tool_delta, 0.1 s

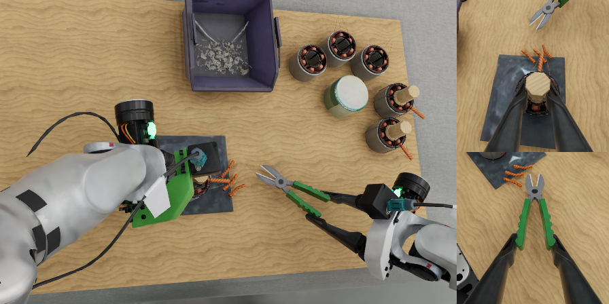R 343 645 88, -62 67 40, 54 -1 84, 33. L 176 639 116, 79 60 13, 17 0 -99, 18. Camera 712, 31 93 21, 95 -32 0

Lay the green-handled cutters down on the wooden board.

R487495504493509506497 L495501500500498500487
